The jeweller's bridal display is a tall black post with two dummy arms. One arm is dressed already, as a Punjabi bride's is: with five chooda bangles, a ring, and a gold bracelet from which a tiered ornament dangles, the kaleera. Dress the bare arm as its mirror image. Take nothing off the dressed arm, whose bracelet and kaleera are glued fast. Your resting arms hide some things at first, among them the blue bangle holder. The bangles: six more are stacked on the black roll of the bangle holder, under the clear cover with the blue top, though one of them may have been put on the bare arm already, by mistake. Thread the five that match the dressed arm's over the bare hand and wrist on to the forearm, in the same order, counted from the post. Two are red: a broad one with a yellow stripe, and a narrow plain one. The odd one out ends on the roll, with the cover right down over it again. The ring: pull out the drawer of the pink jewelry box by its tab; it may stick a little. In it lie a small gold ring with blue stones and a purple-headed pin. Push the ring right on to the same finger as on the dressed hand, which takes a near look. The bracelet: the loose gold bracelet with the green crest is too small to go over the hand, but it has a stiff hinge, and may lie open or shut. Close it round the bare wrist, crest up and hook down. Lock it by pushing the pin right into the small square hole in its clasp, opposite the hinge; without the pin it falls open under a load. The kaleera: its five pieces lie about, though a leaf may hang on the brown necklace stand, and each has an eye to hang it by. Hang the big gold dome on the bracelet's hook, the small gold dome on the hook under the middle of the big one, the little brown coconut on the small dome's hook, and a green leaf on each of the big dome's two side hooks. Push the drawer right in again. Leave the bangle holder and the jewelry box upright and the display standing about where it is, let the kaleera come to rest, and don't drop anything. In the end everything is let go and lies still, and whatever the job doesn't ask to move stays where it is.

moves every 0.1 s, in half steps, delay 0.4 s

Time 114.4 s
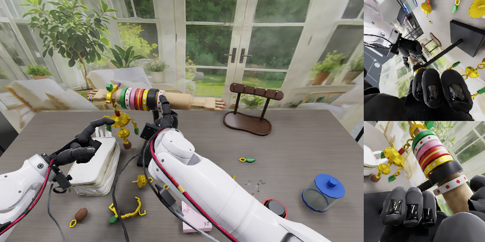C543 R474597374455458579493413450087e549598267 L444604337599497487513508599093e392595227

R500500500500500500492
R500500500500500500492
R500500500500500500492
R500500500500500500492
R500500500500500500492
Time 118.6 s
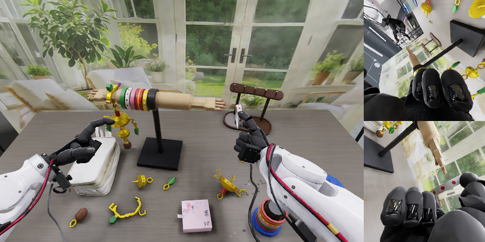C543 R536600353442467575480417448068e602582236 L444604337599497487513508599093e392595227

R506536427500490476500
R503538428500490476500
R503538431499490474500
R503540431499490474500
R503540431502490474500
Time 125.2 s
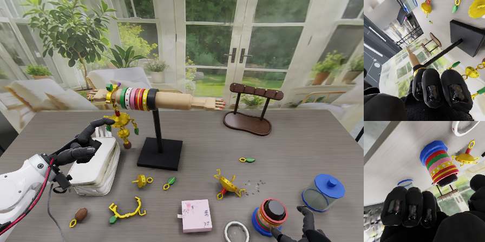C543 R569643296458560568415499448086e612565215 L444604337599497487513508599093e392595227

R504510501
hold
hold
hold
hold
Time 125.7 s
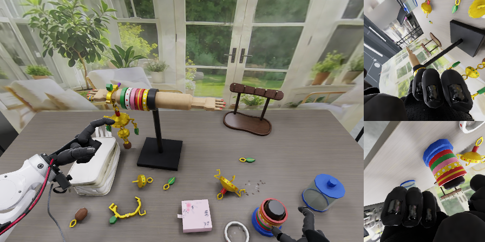C543 R571646297461560570413500451086e609569212 L444604337599497487513508599093e392595227

R494506515
R487514525
R484514528
R491508516
R493506513
R491508513e487518488
R491508513e485520487
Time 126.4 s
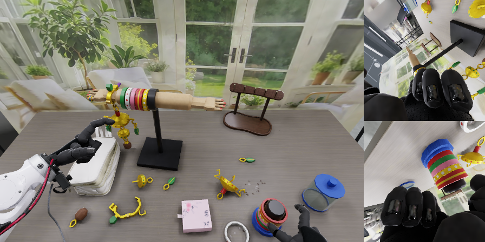C543 R569648300461560570412500452086e607573211 L444604337599497487513508599093e392595227

R495508511
R495508511
R493506513
R493504510
R496502505500500500495
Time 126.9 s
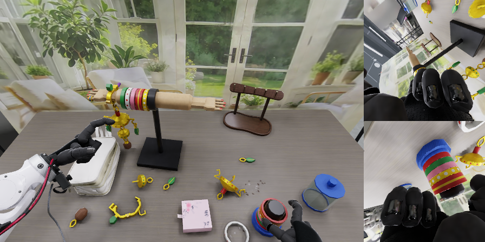C543 R567650303461560570412500452086e604577211 L444604337599497487513508599093e392595227

R498500503500500500495
R497502500500498500492
R498500499500498500492
R498500499500500500492
R500500500500500500492
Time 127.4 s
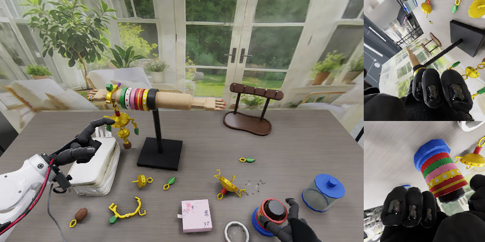C543 R566651306462560570412500452084e603579211 L444604337599497487513508599093e392595227

R498500499499500502492
R498500499500500500492
R500500500500500500495
R500500500500500500495
R500502500500500500506
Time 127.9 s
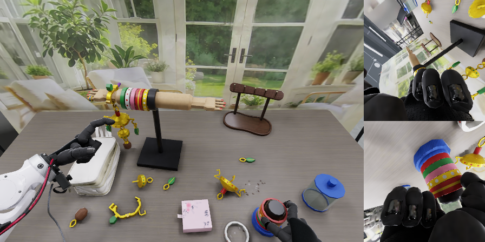C543 R566651306461560570412500452069e603579211 L444604337599497487513508599093e392595227

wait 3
R502456501
R500410503
R524410500500508500500
R549442491496520499500
R552466486494520498500
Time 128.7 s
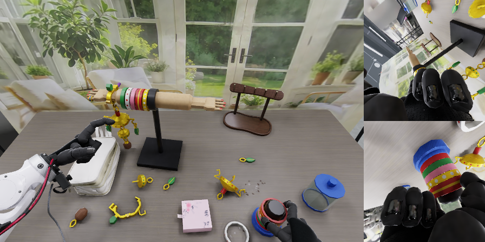C543 R567649305462561570412500452069e604577211 L444604337599497487513508599093e392595227

R554482490497518498500
R565498488495516496500e502482477
R568506488495516496500e499486474
R569512486497516498500
R570518489496516499500
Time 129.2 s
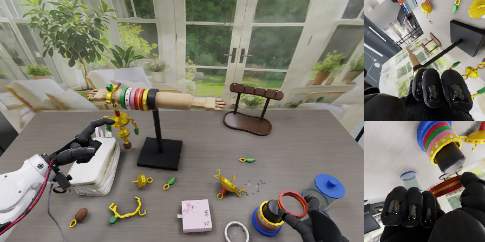C543 R577636303472563572406499465069e609569210 L444604337599497487513508599093e392595227

R569520490497516498500
R567522492497514498500e495502484
R567528492496514499500
R566526491497514498500
R564530494497516498500
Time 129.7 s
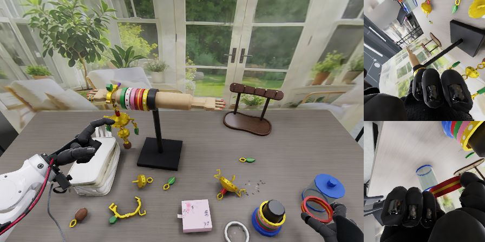C543 R593639301483566573402499478069e609566206 L444604337599497487513508599093e392595227

R562538496496516499500
R558536498497514498500
R553542499497514498500
R548550498496516499500
R544550500498516499500
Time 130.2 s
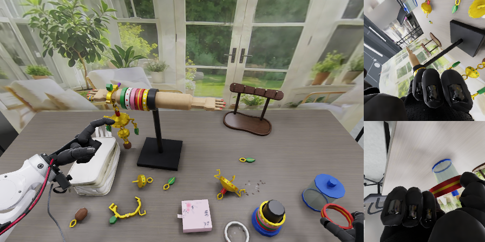C543 R608647299491569572401499489069e608568204 L444604337599497487513508599093e392595227

R525546503498508499500
R506544505
R499542504
R499542502
R499524502502500501522
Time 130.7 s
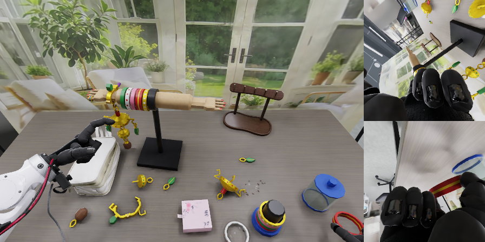C543 R620660297501572569400500502069e604576206 L444604337599497487513508599093e392595227

R500508503502500501522
R499498504501500498513
hold
hold
hold
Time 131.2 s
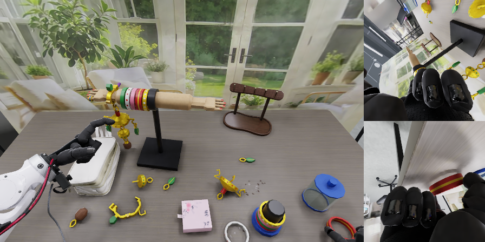C543 R620667297501572569400500502079e601581208 L444604337599497487513508599093e392595227

hold
R500478503
R500460500
R502448501
R501448498
R500468500
R500488500
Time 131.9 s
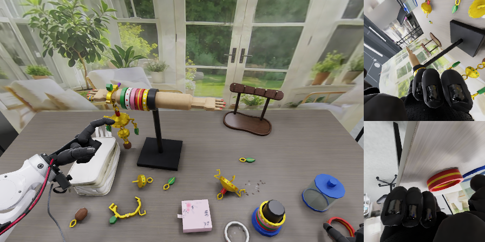C543 R620663298501572570400500502087e602580207 L444604337599497487513508599093e392595227

hold
hold
hold
hold
R491504496e496504495
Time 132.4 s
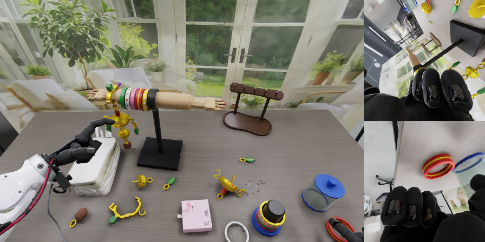C543 R620657298501572570400500502087e603576205 L444604337599497487513508599093e392595227

R465512487502496501500e485512484
R430520474503490502500e470524466
R396526459506488505500e454532452
R371522453508486506500e441536442
R358512451511486505500e431536435
R356496453515490506500e422530434
R363482458515492506500e418524436
R377470465515494506500e420516440
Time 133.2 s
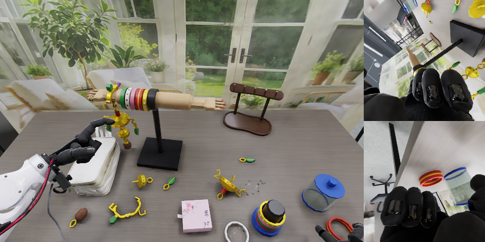C543 R602659293495568573400501492087e596580197 L444604337599497487513508599093e392595227

R400464475515498506500e428508450
R427466482512500504500e443504463
R457478488508502503500e465502477
R480492493e483500490
R492498497
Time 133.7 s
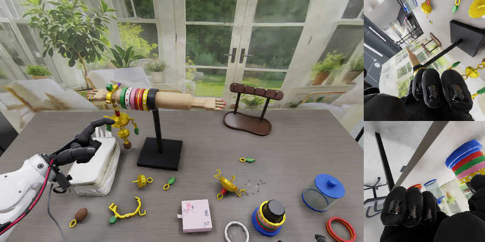C543 R571653285487557581401501484087e580586184 L444604337599497487513508599093e392595227

hold
hold
hold
R498500520
R499500536
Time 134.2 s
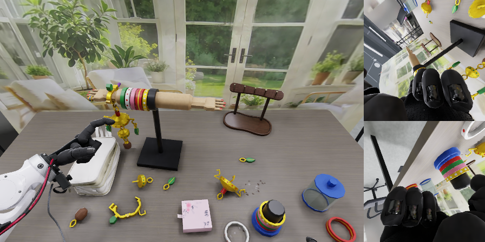C543 R566650283487554583401500485087e573587181 L444604337599497487513508599093e392595227

R501498543
R501500526
R502500521
R503502520e486510505
R502500521e486510505
R503502517
R503500517
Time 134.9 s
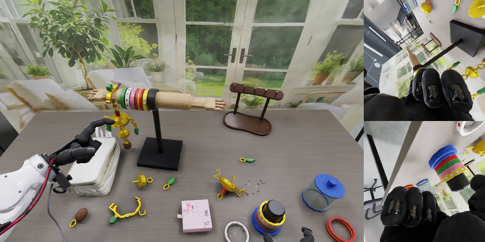C543 R566650290487554583401500485087e572590184 L444604337599497487513508599093e392595227

R503500517
R503500517
R501502513
R501502506
hold
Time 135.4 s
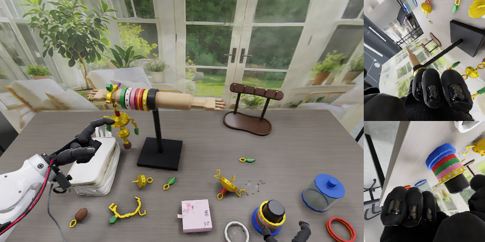C543 R566650294487554583401500485087e571592185 L444604337599497487513508599093e392595227

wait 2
R498510516
R496516529
R495514534
R498508520
R498506516
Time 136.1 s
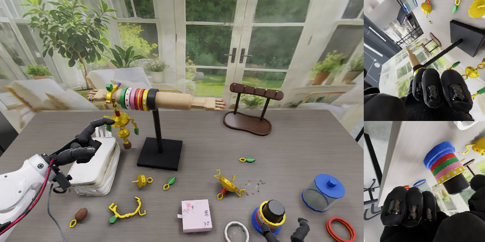C543 R566651296487554583401500485087e571593187 L444604337599497487513508599093e392595227

R497508515
R495508516
R497508515
R497508515
R497508515
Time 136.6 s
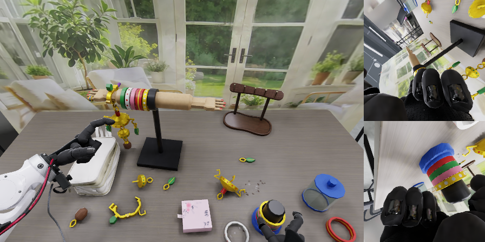C543 R565653301487554583401500485087e569597191 L444604337599497487513508599093e392595227

R498506513
R500502507500498500495
R500502503500498500495
R500500500500500500492
R500500500500500500492
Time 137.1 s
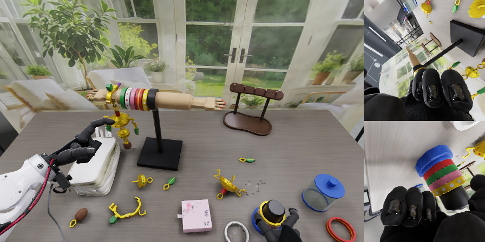C543 R565655305487554583401500485087e568599194 L444604337599497487513508599093e392595227

R500500500500500500492
R499500502500500500492
R499500502500500500492
R500500500500500500492
R500500500500500500495
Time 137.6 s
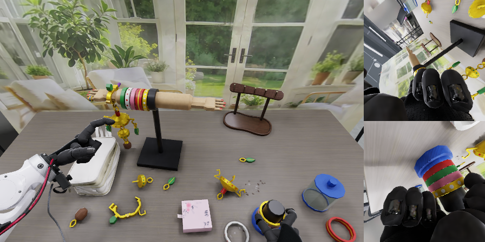C543 R565655305487554583401500485075e568599195 L444604337599497487513508599093e392595227

R500500500500500500495
R500500500500500500506
hold
hold
hold
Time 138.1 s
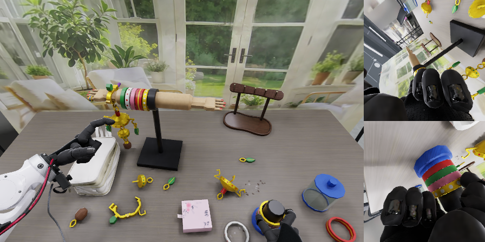C543 R565655306487554583401500484069e568599195 L444604337599497487513508599093e392595227

R500472500
R500442500
R499424502
R500424500
R493436513507496515500
R487448525512494528500
R486452537514492532500
R484452543514492532500
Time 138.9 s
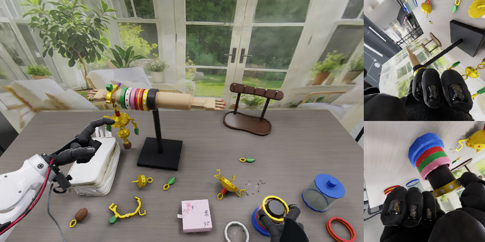C543 R564645305487554583401500485069e570597193 L444604337599497487513508599093e392595227

R483452547517494532500
R481450553517494532500
R481452558515492533500
R480450562515492533500
R482450563515494533500
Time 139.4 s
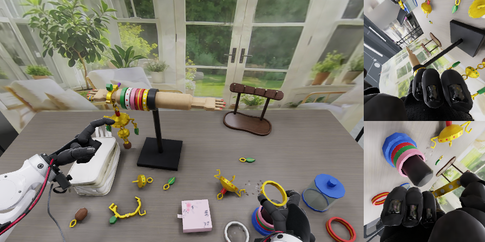C543 R560634313470541586405476478069e574595193 L444604337599497487513508599093e392595227

R480448565515494533500
R479450566515494533500
R479452566517494532500
R478452568515494533500
R480454569515494533500
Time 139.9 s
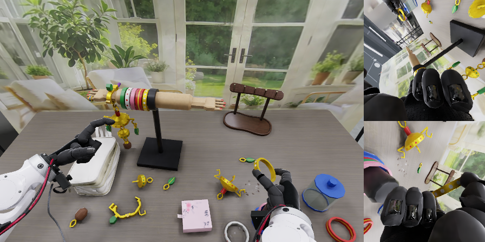C543 R553623328453517587420450466069e574599200 L444604337599497487513508599093e392595227

R481452568515494533500
R480454565515494533500
R479454564515494533500
R477458562514494535500
R477458560514494535500
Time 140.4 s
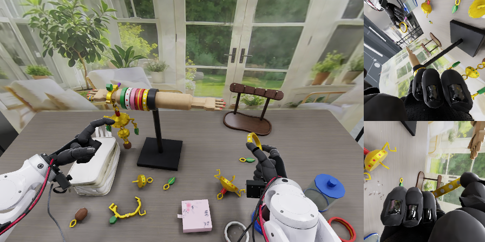C543 R546612344446491584441433455069e569604211 L444604337599497487513508599093e392595227

R478460558515494533500
R479466549513496529500
R483474537510496524500
R484480528508496520500
R492486519505498514500
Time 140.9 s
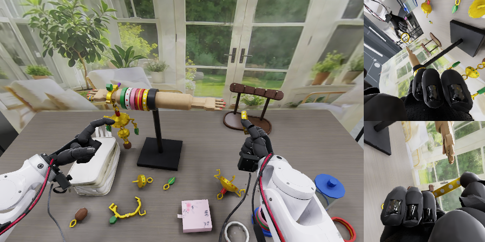C543 R539602358447464577467425443069e563608222 L444604337599497487513508599093e392595227

R492488514505498511500
R491488513506498512500
R491490513505498511500
R492492511503498510500
R492490511505500511500
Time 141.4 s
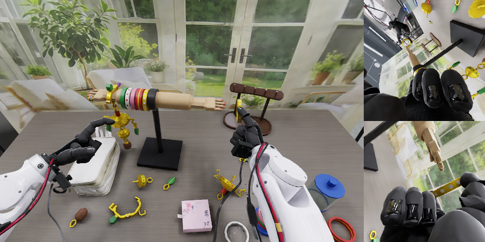C543 R536598365451452573481424438069e558609229 L444604337599497487513508599093e392595227

R492490511505500511500
R493492510504498508500
R496494505
hold
hold
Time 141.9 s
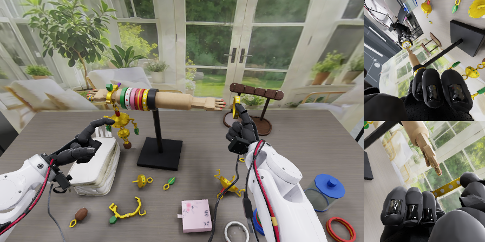C543 R533597367455446571488425435069e556609231 L444604337599497487513508599093e392595227

hold
R479498502
R456498503500500503500
R432498505
R425498508
R421498510
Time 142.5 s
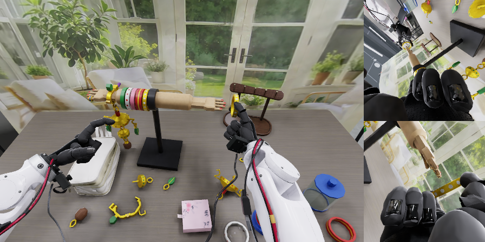C543 R532596368456444570490425434069e555610232 L444604337599497487513508599093e392595227

R420498511
R420498511
R421498510
R421498510
R421498510
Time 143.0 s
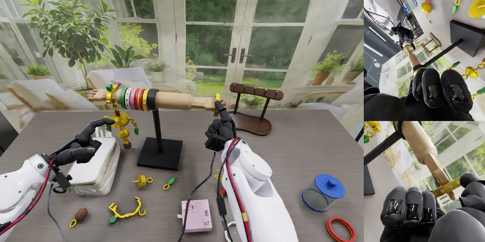C543 R517596370457443570491425434069e547610235 L444604337599497487513508599093e392595227

R420496511
R422496513
R421498510
R421498510
R421498510
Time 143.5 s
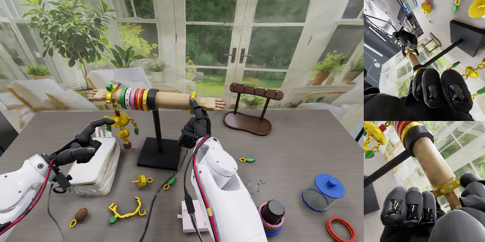C543 R496596373457443570491425434069e536608241 L444604337599497487513508599093e392595227

R421496510e476484537
R451498506500500500522e491490526
R479496502501498498522
R499498502501500498513
hold
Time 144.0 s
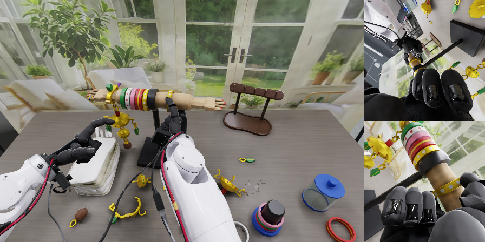C543 R478596375457443570492425434069e528605246 L444604337599497487513508599093e392595227

hold
hold
hold
R512514484
R519526470
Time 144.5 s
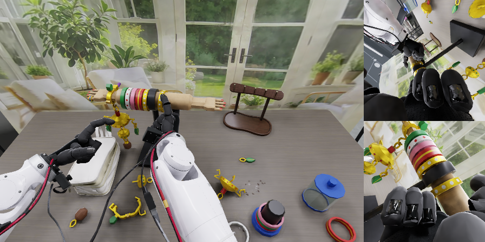C543 R475596376457443570492425434087e528604248 L444604337599497487513508599093e392595227

R520532465
R511520478
R510514483e523508489
R510512483e524508490
R510514483
R506512485
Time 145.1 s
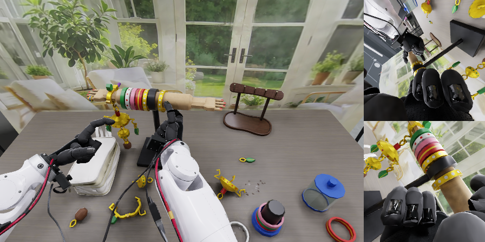C543 R478600371456443570491426434087e530606244 L444604337599497487513508599093e392595227

R507510487
R507510487
R507510487
R507510487
R504506491
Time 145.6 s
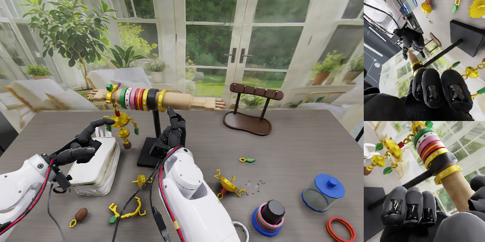C543 R481603367456443570491426434087e534608241 L444604337599497487513508599093e392595227

R501502496
R500500497
hold
hold
hold
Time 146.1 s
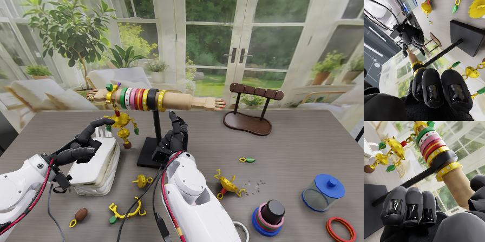C543 R482604365456443570491426434087e537609238 L444604337599497487513508599093e392595227

hold
R525502483495502494500
R551506468491502486500
R565506461490504480500
R545504476494504488500
R540500475494504488500
R553506467490504483500
R567504462490504480500
R542502476494502488500
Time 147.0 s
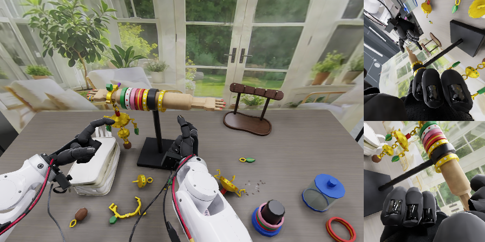C543 R491605359453452574483423439087e542610232 L444604337599497487513508599093e392595227

R542502476495504489500
R555508468492504484500
R568510460490504480500
R544504477494504488500
R542504476494504488500
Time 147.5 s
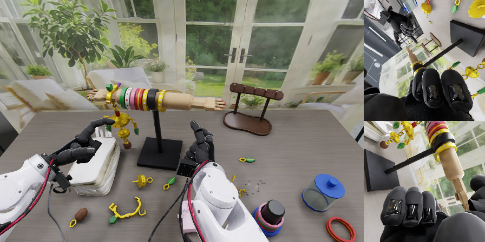C543 R502606352449464578472421445087e550610225 L444604337599497487513508599093e392595227

R554508470492504484500
R569508463490504480500
R544506477494502488500
R542506479494504488500
R554512470492504484500
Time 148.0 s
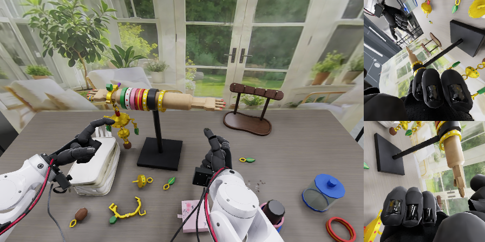C543 R515608344447477582460422452087e556609218 L444604337599497487513508599093e392595227

R566512464491504481500
R544508477494502488500
R544508477493504490500
R555512471491504486500
R567516465490504480500
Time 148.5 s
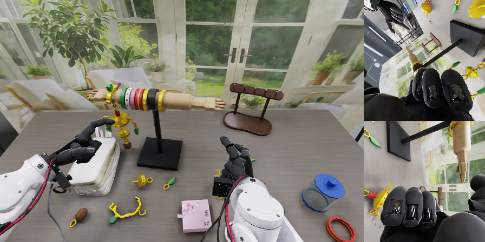C543 R526610338447488584450425458087e563607212 L444604337599497487513508599093e392595227

R542510479494502488500
R542510479494504488500
R554514473492504484500
R568520468488504482500
R542512479494502488500
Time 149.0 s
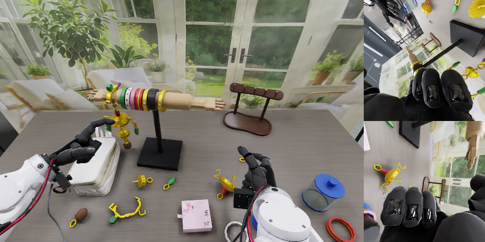C543 R539613331449501586439429464087e571602204 L444604337599497487513508599093e392595227

R542512479494502488500
R554518473492504484500
R568522468488506482500
R542514479494502488500e534474490
R543514482494502488500e537470493
